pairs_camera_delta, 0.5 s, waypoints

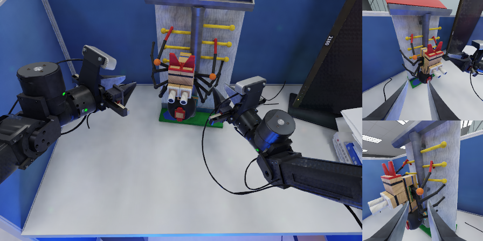R 104 -81 644, -49 -75 44, 84 -29 45, 35. L -125 -86 564, 63 -43 65, 77 49 -41, 36. Camera 703, 1 -65 -76

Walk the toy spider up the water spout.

R: position x=-16 y=-31 z=+14 rotation rx=+1.0 ry=-0.2 rz=-0.3 grip=+1 | L: position x=-3 y=-1 z=+1 rotation rx=-0.2 ry=-0.4 rz=-0.5 grip=+1
